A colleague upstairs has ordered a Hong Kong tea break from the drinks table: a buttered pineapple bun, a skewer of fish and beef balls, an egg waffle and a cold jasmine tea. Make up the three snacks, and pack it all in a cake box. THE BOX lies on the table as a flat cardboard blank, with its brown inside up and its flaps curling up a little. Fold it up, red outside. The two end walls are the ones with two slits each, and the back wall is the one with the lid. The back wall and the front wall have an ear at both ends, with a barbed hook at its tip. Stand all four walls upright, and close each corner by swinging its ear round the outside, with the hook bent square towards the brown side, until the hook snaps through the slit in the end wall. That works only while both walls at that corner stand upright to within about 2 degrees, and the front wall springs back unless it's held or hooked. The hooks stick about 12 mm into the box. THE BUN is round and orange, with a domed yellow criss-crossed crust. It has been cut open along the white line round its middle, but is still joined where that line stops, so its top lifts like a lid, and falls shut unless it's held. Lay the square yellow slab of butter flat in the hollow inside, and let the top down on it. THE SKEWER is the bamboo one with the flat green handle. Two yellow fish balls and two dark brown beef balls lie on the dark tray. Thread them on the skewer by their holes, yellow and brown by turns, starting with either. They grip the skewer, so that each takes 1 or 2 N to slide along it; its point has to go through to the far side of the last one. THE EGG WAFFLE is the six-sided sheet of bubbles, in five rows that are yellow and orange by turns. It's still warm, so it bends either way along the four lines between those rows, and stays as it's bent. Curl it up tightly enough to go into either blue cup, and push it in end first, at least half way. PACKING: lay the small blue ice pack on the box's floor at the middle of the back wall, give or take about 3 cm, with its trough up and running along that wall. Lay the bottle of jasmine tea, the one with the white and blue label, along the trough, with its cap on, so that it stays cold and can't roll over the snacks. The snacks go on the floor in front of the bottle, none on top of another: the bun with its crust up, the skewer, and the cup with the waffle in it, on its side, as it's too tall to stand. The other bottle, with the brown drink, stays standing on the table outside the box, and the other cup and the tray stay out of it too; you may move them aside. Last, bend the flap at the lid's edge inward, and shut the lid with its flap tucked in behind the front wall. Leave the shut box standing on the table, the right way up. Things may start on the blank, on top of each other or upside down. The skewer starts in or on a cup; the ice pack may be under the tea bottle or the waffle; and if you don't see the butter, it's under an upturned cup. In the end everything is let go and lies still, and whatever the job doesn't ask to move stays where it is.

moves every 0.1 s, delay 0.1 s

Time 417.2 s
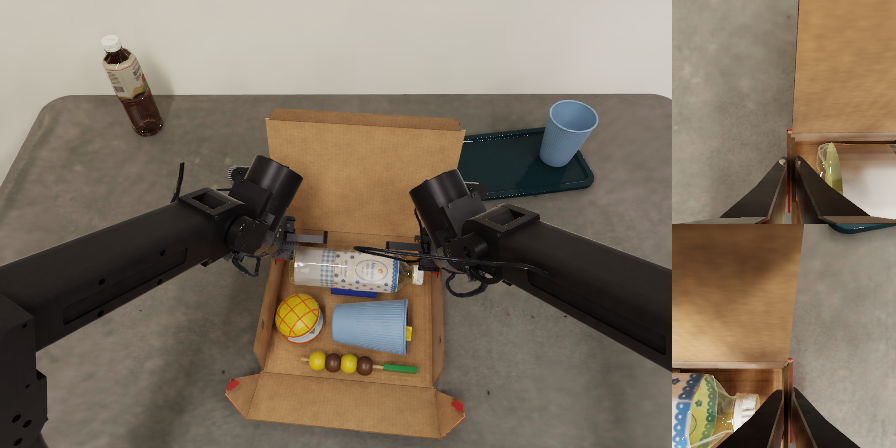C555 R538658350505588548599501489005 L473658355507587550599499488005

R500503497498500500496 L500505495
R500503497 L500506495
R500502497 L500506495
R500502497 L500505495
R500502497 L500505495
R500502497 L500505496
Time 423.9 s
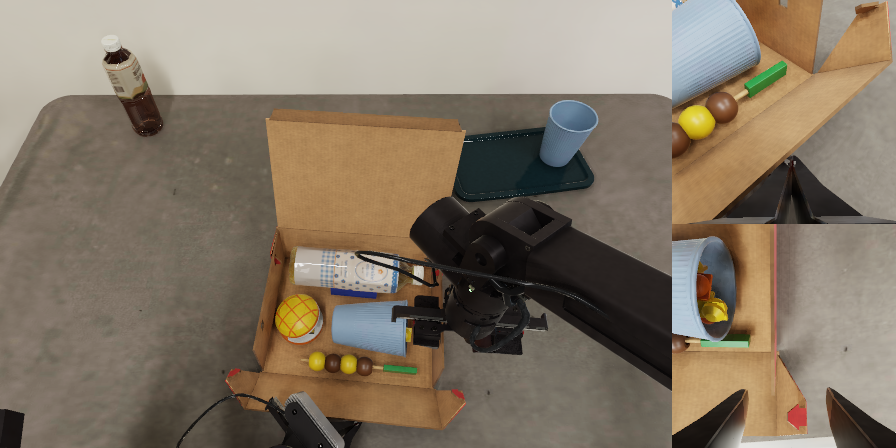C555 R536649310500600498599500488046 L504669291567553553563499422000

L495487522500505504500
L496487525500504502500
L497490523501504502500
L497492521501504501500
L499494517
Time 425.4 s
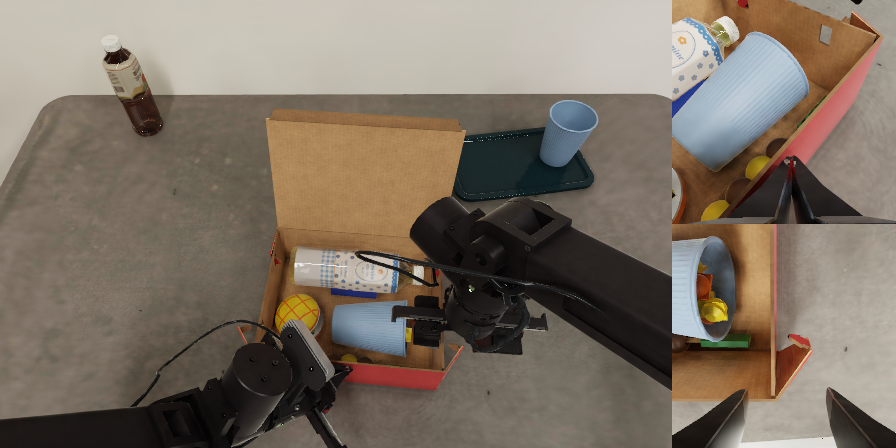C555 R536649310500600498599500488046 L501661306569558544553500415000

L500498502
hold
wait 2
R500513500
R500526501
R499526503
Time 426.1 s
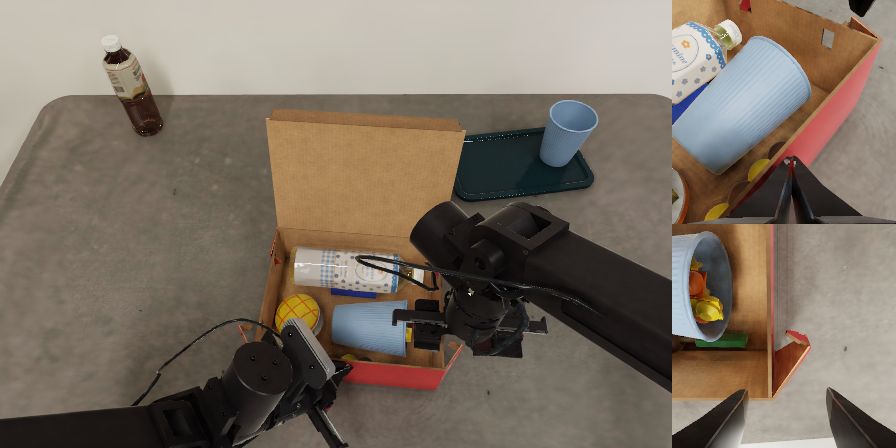C555 R536652309501600497599499488046 L501661307569557544554500416000

R498519504
R497509504502500501492
R496504503501500501492
R496501503501500501486
R497500503500499500490
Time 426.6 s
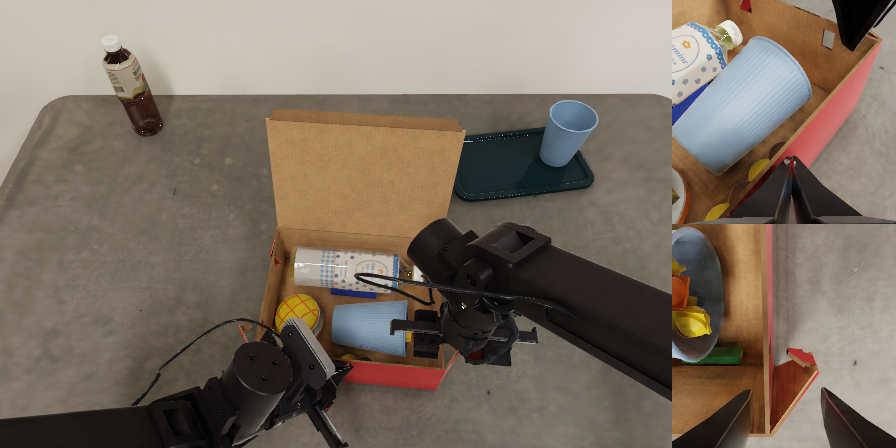C555 R536659310500600497599500488037 L501661307569557544554500416000

R496500505501499500485
R497499506501500500489
R497499505501500500486
R495499506501500501490
R495499505501500500482
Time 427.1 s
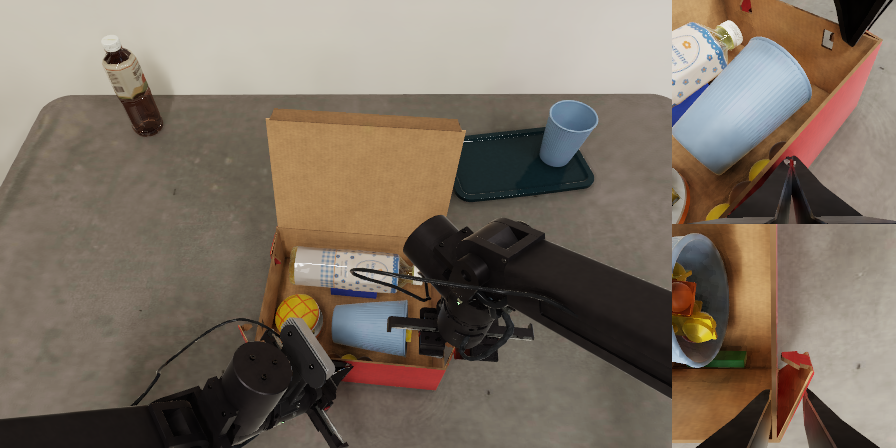C555 R535659311500600497599500488016 L501661307569557545554500416000

R495499505501500500485
R498500504501500499494
R499500503501500499495
R499500503502500499495
R499500503502500499495
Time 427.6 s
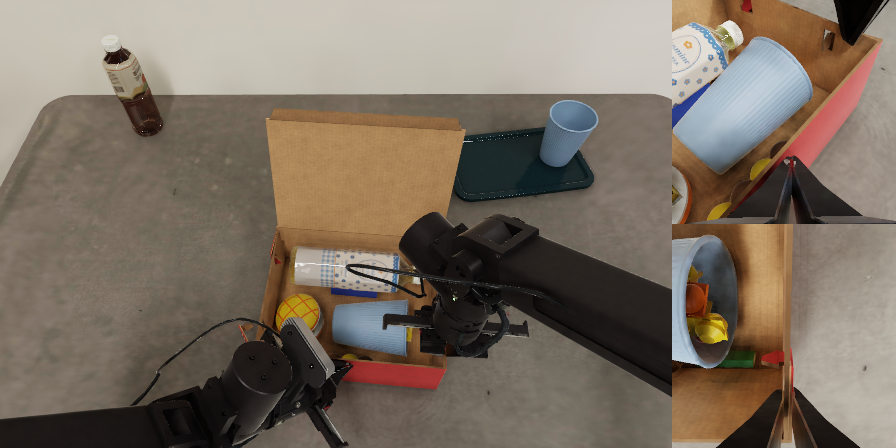C555 R534659311500600496599500489005 L501661307569557545554500416000

R499500503
R499500503
R499500503
R499500503
R500500503
R500500503
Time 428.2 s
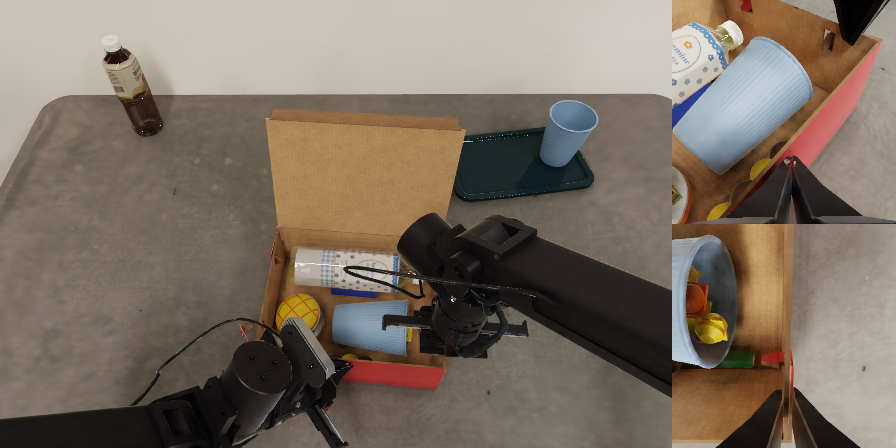C555 R534659311500600497599499489005 L501661307569557545554501416000

R499500503
R499500503
R500500503
R500500503
R500500502
R500500502
R500500502 L500495492
R500500502 L499490484
R500500502 L497480487494496503500
R500500502 L494475494487492508500
R500500502 L482476502480486513514
R500500502 L469484504475482516512
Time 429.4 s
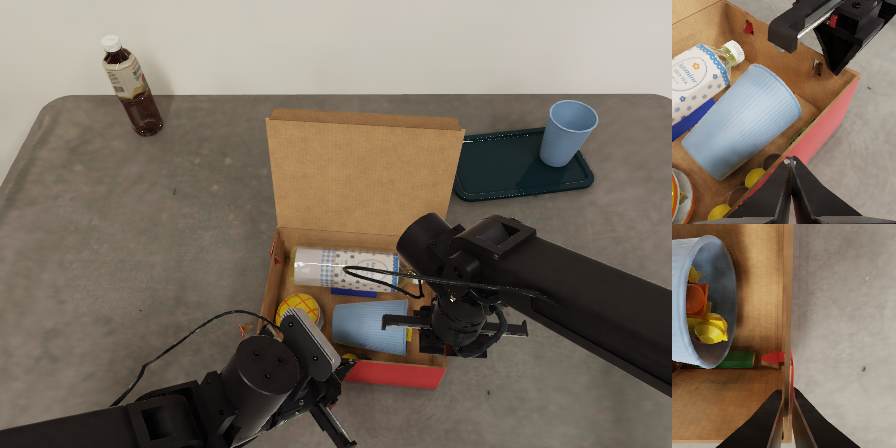C555 R534659311501600497599499489005 L502649305565561545559497419002

L457497508471478519522
L452504509469475520513
L451510507468474520519
L452509506468473519513
L451509506469473518517
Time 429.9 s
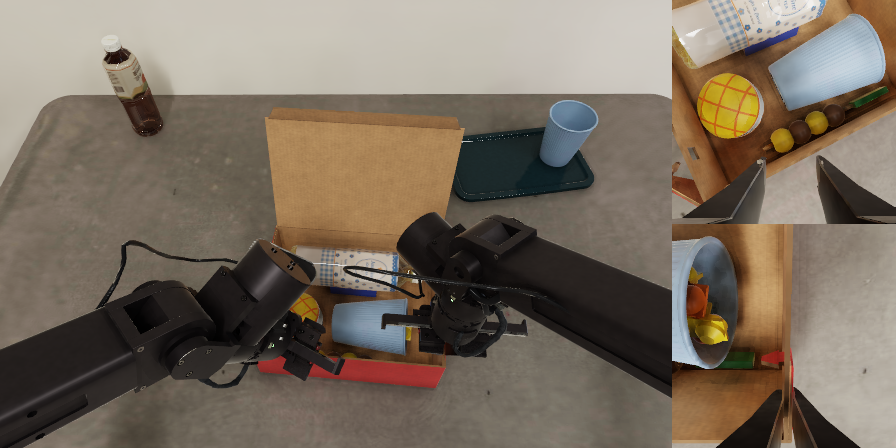C555 R534659312500600497599499489005 L484644312530590531586488451032

L449509507470473518511
L460515503476478514506
L471521499481483511500
L486515495489491506500
L493506495495496503500
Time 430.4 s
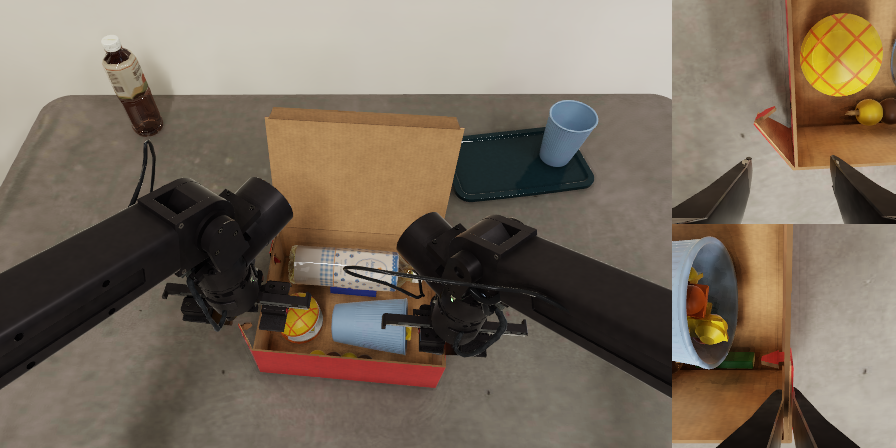C555 R534659312500600498599500489005 L468649317504600504599497485046

L498500495
L498500495
L498500495
L498500495
L498500496
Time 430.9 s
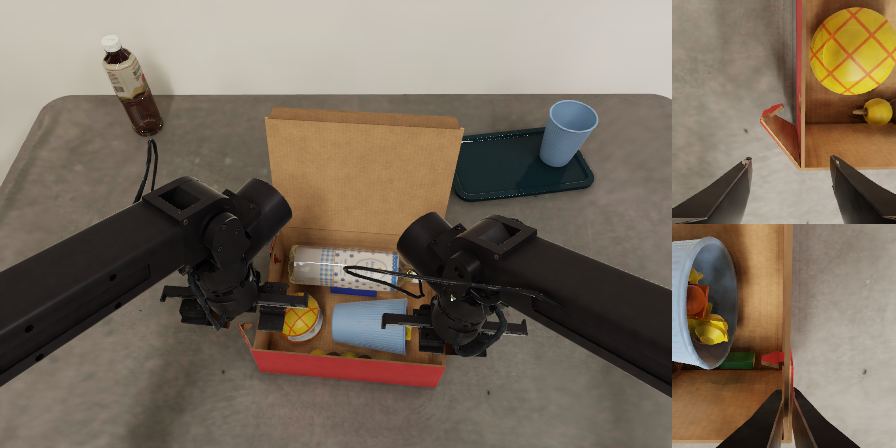C555 R534659312500600498599500489005 L467650316502600500599498489046

L499500498
hold
hold
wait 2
L501512500
L502524501
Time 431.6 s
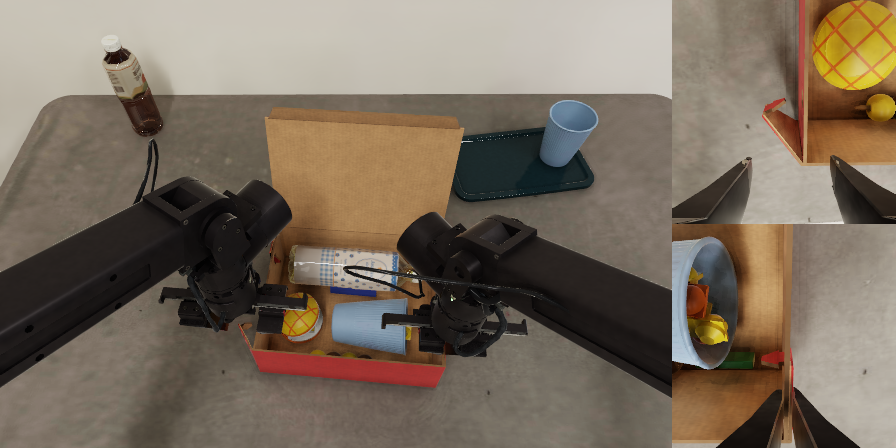C555 R534659312500600498599500489005 L467651315501600499599499489046

L502526501
L501522502
L502512502500500500493
L502506501500500500493
L502503501500500500487
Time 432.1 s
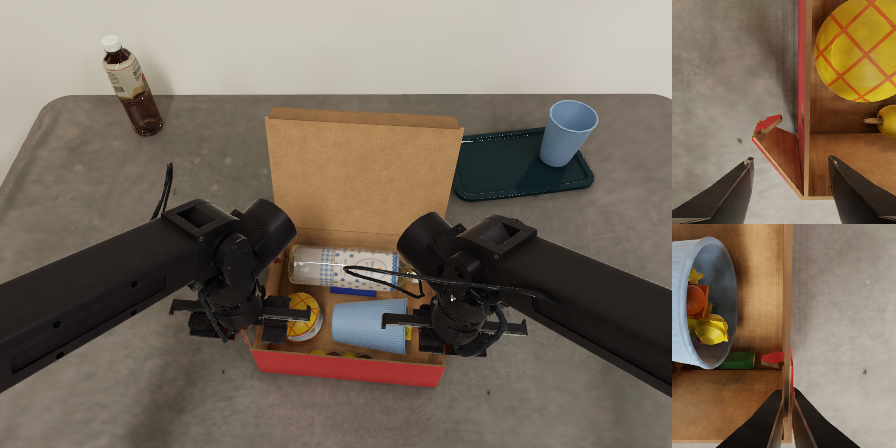C555 R534659312500600498599500489005 L467659316501600499599499489042

L502502502500500500490
L502502504500500500485
L503501505500500500490
L505501506500500499486
L506500505501500499490
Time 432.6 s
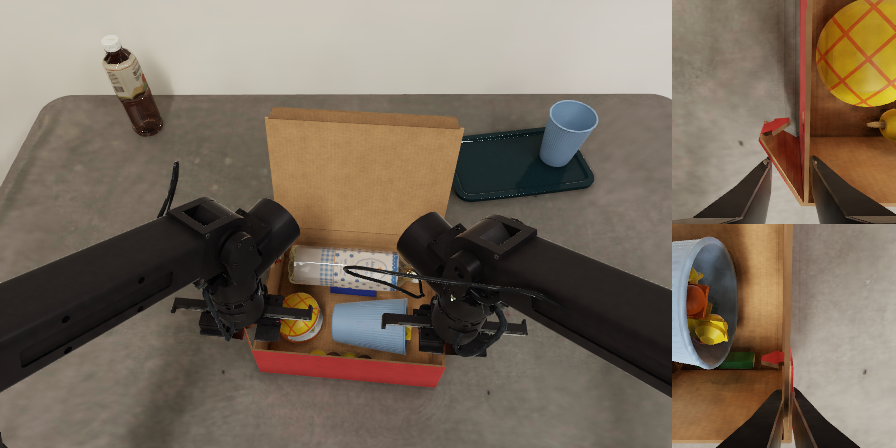C555 R534659312500600498599500489005 L467659316500600499599500489020

L507500504501500498482
L507501503501500499486
L503501503
L502501503
L502501503
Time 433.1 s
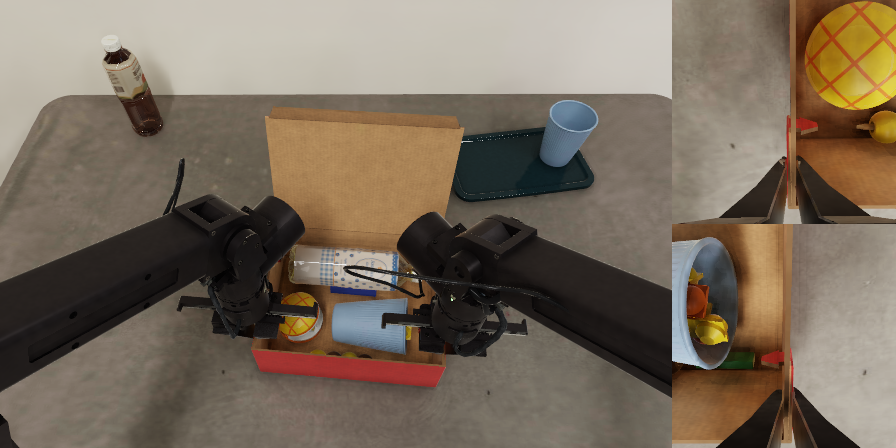C555 R534659312500600498599500489005 L469659317501600498599499489005

L502501503
L502501502
L502501502
L502501502
L502500502
L502500502
L502500502
L502500502
L502500502
L502500502
L502500502
L502500502
R499500499499500501514 L502500502500500499514
R499500499499500501513 L502500502500500499514
R498500498499500501510 L501500500500500499511
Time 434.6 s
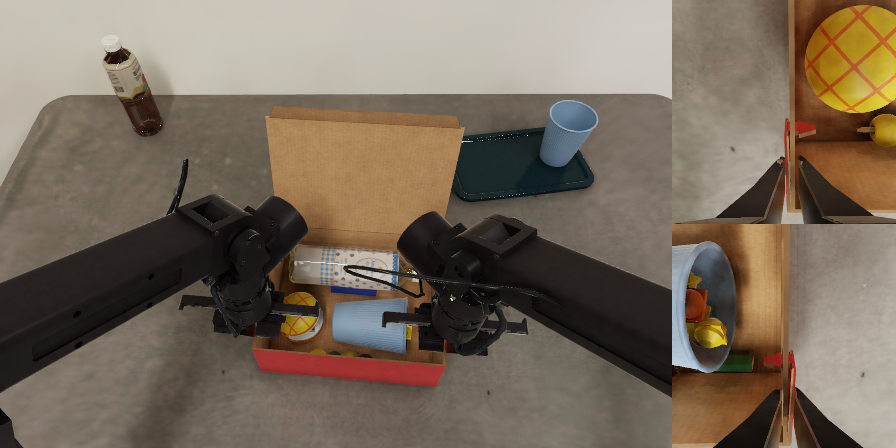C555 R534659313501600499599499488011 L470659318501600500599499489012

R497499494497499502500 L497499495
R497499493497499502500 L496499495
R498500494497499501500 L496499495
R499500496 L497500496
R499495496 L497496494
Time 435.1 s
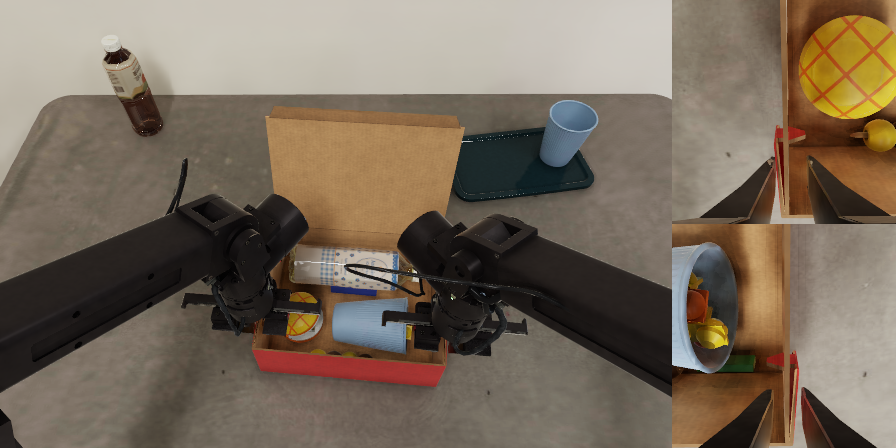C555 R534659312500600498599500488016 L470659318502600501599498489018

R499490494 L497491493
R500485494 L498485494
R500482495 L499482496
R501480499 L499478500
R501478501 L499476502
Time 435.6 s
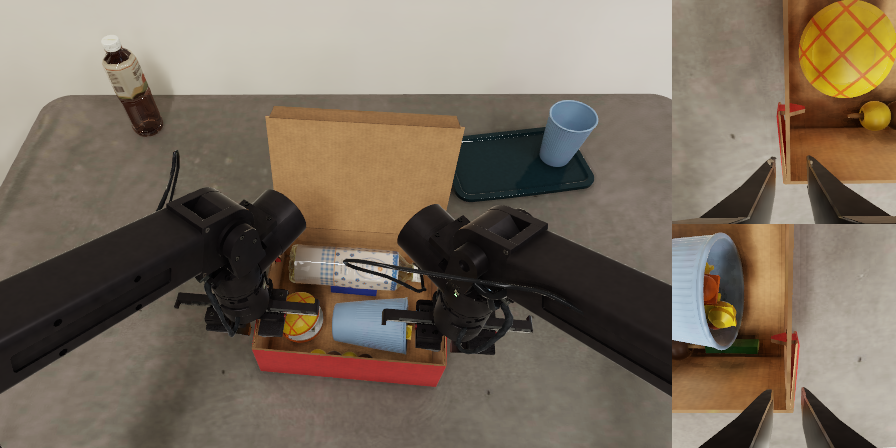C555 R533653311500600498599500489016 L470654316502600499599498489018

R508476498499493507507 L502470506504494498500
R515475494499485513507 L505466510508489497500
R523479490504477519524 L513459521514480493506
R526487488508472522521 L519457529519473490506
R525491490516470522529 L521458532521468485510
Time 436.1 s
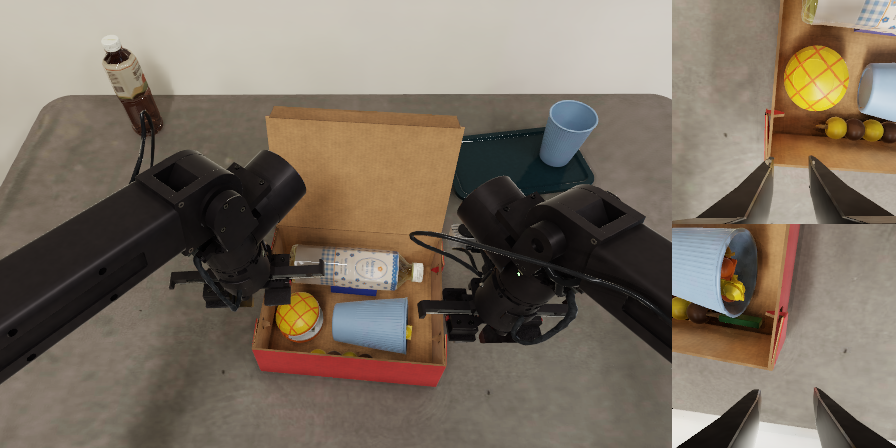C555 R539643310486599498599514502031 L473640320507599509600493500020

R521492493522470521519 L521461533521467483507
R519492495528471516527 L520463533520467480510
R519491496532473513518 L519464533519468478507
R520491496535476508521 L518463532518469475510
R521490496537477504513 L519464532517470473507
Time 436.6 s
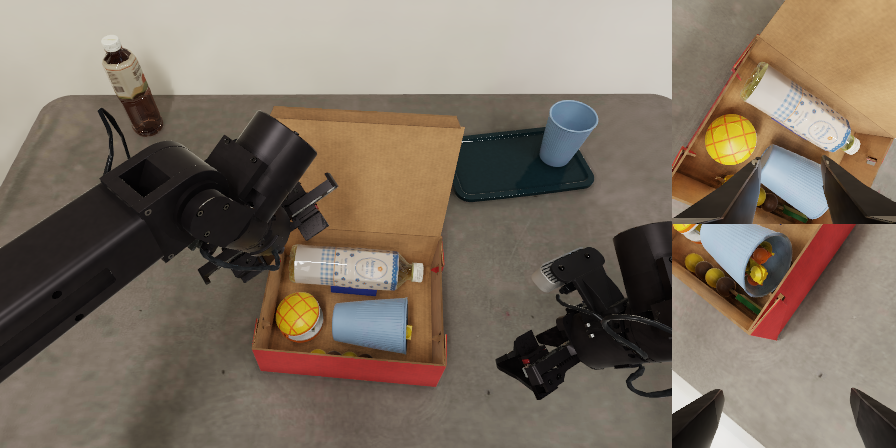C555 R554639304455587522581529551077 L485622334521586547580457542037

R520492496534481500508 L519464534516472471510
R519495495530484498500 L519465536515473470507
R509496497519489499500 L517468541514475469506
R500497498509493500500 L516473546512477469500
R496497500504496502500 L510484544509483475500
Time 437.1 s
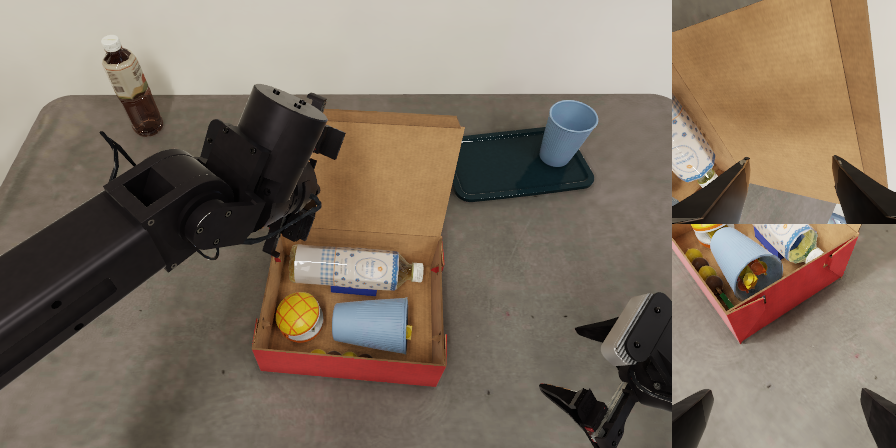C555 R563638301450574544568501574087 L495608349530560574530420552049

R497497500502498502500 L505492541507487481500
R497497500502499502500 L501494525505493490500
R497498501 L500496512503497496500
R498498501 L500496504
L500497503
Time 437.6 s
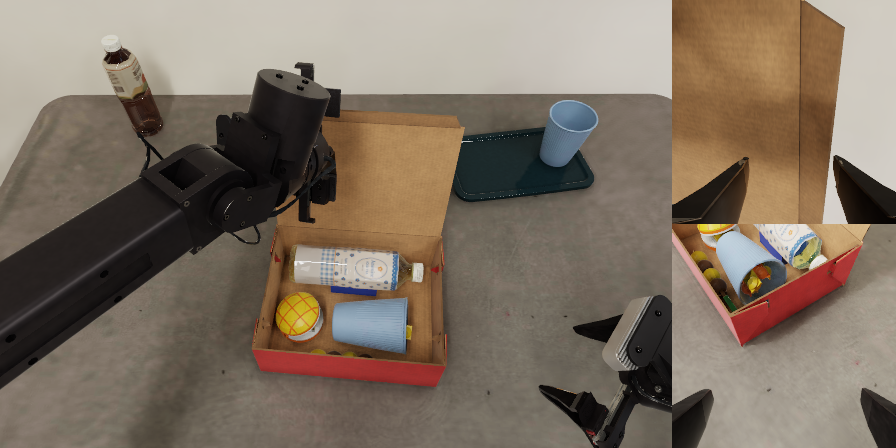C555 R563637301448573545566500575087 L498607360530549582506413549049

L499497503
L499497503
L499498502
L499499502
hold
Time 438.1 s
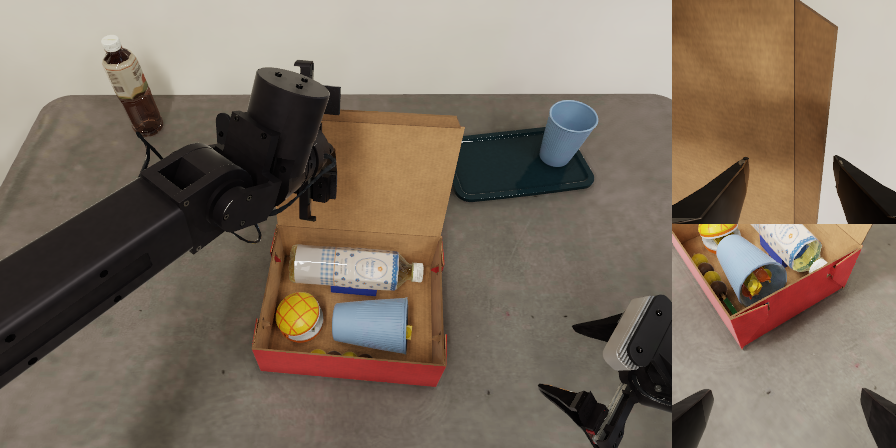C555 R563637301448572545566500575087 L498606361530548582506413548049

hold
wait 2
L501503510508500499500
L502506519516500499500
L501508515513500499500
L501505507507500499500
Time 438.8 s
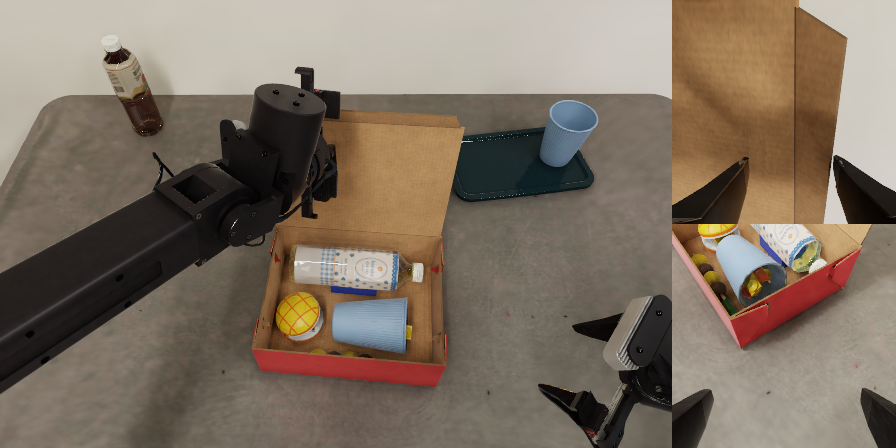C555 R563637301448572545566500575087 L498609365530539587505408539049

L501505498508500499500
L500507493512500499500
L501507491515500499500
L501510492515501499500
L502512495516501500500
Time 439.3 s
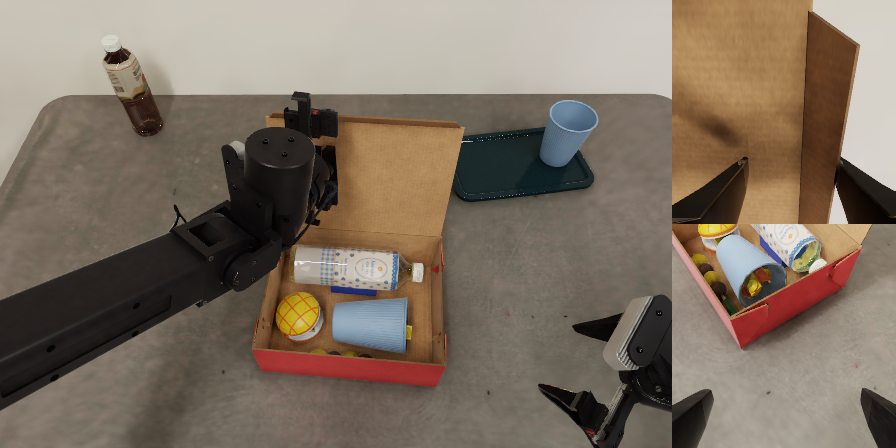C555 R563637301448572545566500575087 L498610365530520593501402520050

L502514497516501500500
L502516499515501501500
L502519500513501501500
L503521500507501502500
L502522501501501503500
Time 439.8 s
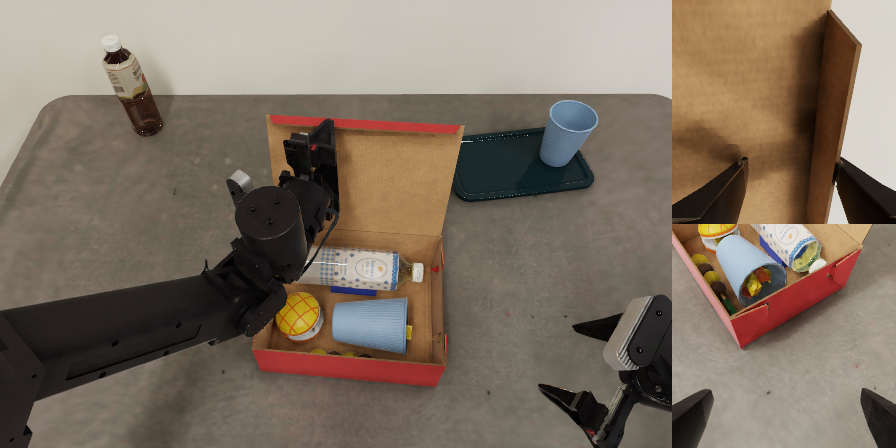C555 R563637301448572545566500575087 L498613365530495595498400495050

L502518500498501503500
L501516500497501503500
L502503493481502505510
L503491486466502506510
L503492489454502506515
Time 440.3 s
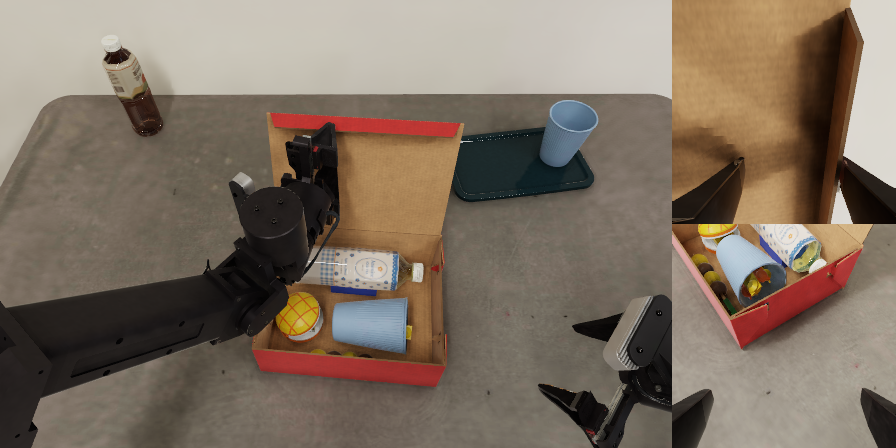C555 R563637301448572545566500575087 L498613365530503595500400503057

L501504494448502506511
L498528499452502507514
L497537499460501506509
L499536499469501505507
L499531497475501503500
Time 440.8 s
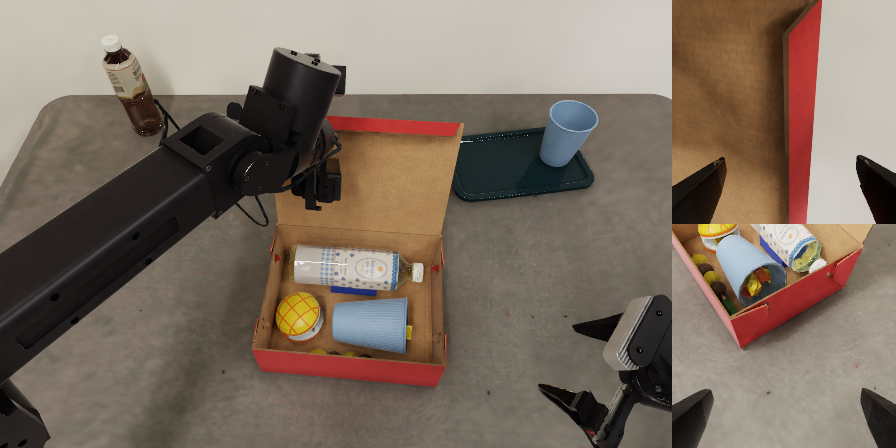C555 R563637301448572545566500575087 L499610366529556578506418557077

L499524493485501501500
L499518491492500500500
L501509494497500500500
L502503496
L502501497
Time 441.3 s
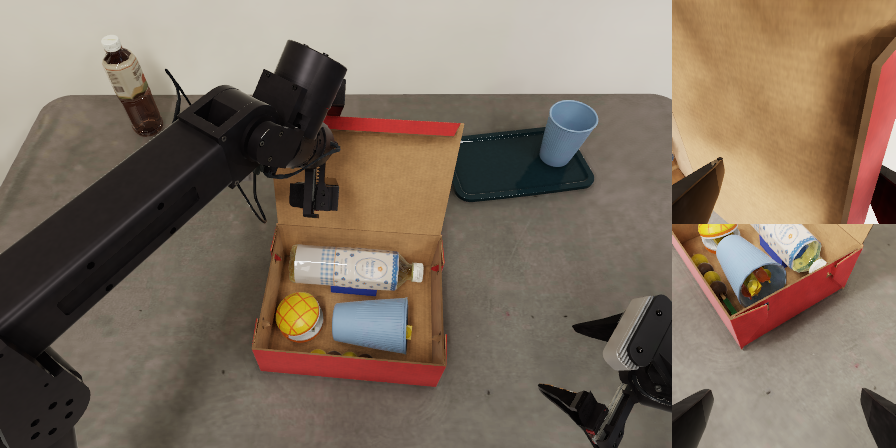C555 R563637301448572545566500575087 L498619365527572564508432573079

L501501497
L501501497
L501501497
L501501497
L501501497
L501501498
L501501498
L501501498
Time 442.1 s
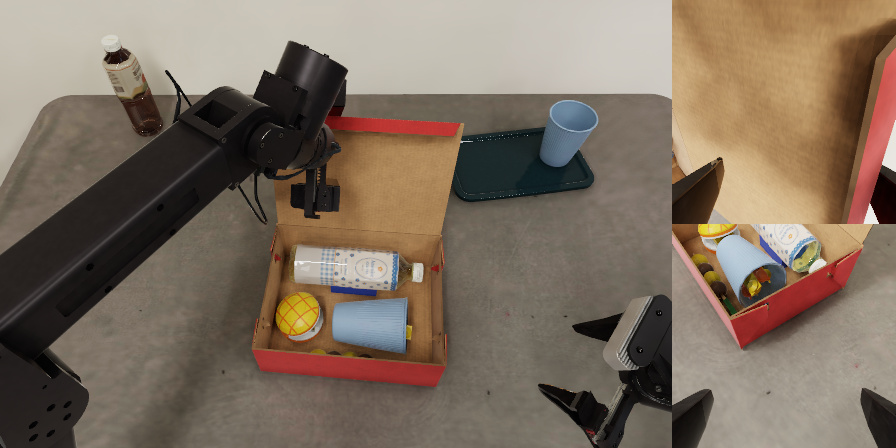C555 R563637301448572545566500575087 L499619365527572564508432573079

L501502498
L500501498
L500501499
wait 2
L500501487496501500500
L500500474492501501500
L498500455486500501500
L497502442483500501500
L496507437479501502494
L495512439477501502494
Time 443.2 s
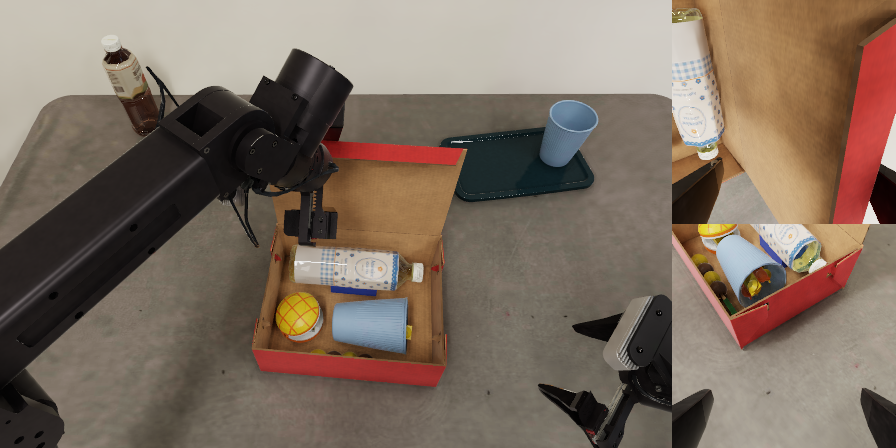C555 R563637301448572545566500575087 L497617348526581553508443582079

L495516446476501502488
L495519450475500502491
L495523457479500502487
L495527460482500502491
L496532465489499501488
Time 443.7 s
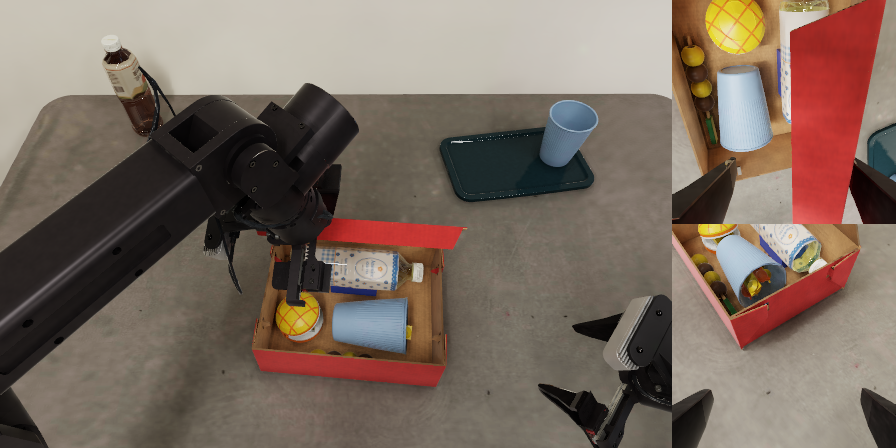C555 R563637301448572545566500575087 L496623327525593526511471595062

L497534469494499501491
L498533478500499500489
L498532483502499500493
L499529488503498500492
L499526491503498500495
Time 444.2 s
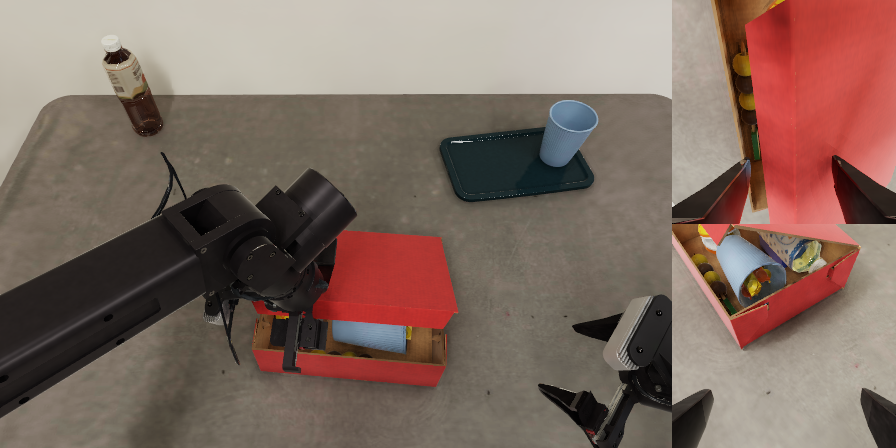C555 R563637301448572545566500575087 L495637315524594523512473596047

L499522495502499500493
L499519497500499500494
L499515498501499500500
L499513498502499500500
L499508499
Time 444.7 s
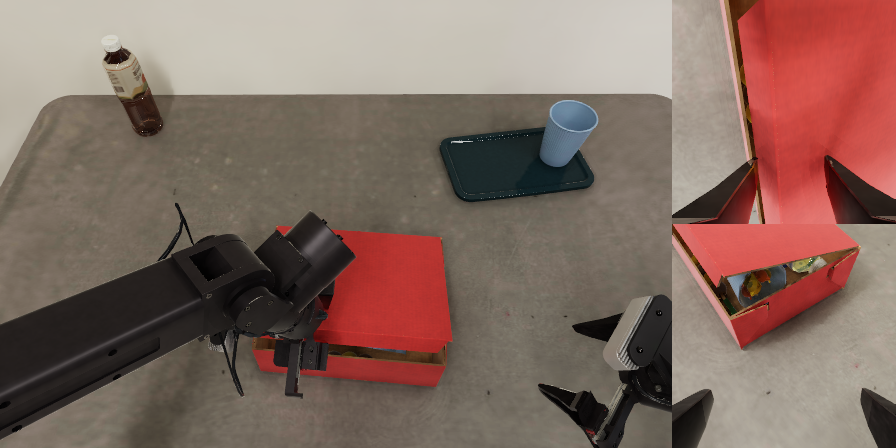C555 R563637301448572545566500575087 L494645313525593528511469594039

L499506499
L499504500
L499504499
L499504499
L499504500
L499504500
L499503500
